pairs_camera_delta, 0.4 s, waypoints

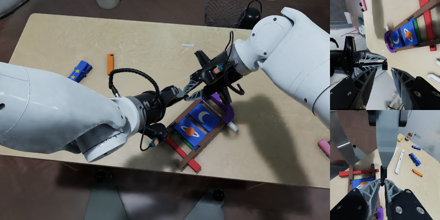R 64 -42 638, -65 43 62, -49 -87 8, 7. L 27 -33 608, 58 -25 77, -65 43 63, 33. Camera 745, 0 -41 -91

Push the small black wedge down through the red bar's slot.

R: position x=+0 y=+0 z=+0 grip=-7 | L: position x=+8 y=-3 z=+10 rotation rx=-0.1 ry=+0.0 rz=+0.1 grip=-3
